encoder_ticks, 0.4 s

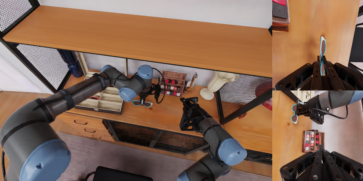R joints -50 -98 -132 24 77 -74, 574 -246 265, 81 39 -44, 47 3 88, 0. L joints -120 -140 -58 -73 90 56, 625 -37 72, 0 0 -100, -100 -5 0, 11. Camera 217 -73 855, 52 10 -85, 19 -98 0
1479,929,542,2318,2923,1206,0,681,458,1394,1221,3076,2687,11

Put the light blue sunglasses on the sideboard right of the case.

1479,929,542,2318,2923,1206,0,681,452,1384,1237,3075,2687,0
